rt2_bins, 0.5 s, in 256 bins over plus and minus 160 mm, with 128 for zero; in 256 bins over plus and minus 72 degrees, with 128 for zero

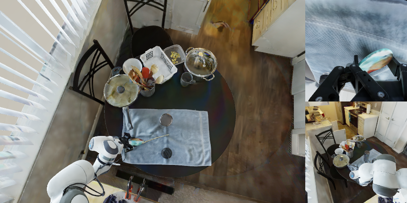R 445 169 25, 22 -58 -79, 85 51 -15, 58. Camera 474 24 1228, 25 9 -96, 30 -95 -1

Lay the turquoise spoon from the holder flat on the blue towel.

0 128 128 128 127 128 128 27
